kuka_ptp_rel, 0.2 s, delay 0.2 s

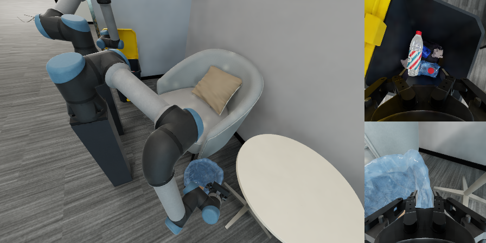R joints -242 9 60 -150 -40 -100, 580 -667 320, 63 44 -64, 56 -83 -1, 34. L joints -115 -21 100 -174 -102 49, 176 819 459, 22 -1 -98, 26 -96 7, 77. Camera 161 -823 1242, 33 59 -74, 92 -38 11

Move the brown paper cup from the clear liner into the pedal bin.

R: GRIP(0.0)
L: GRIP(76.5)
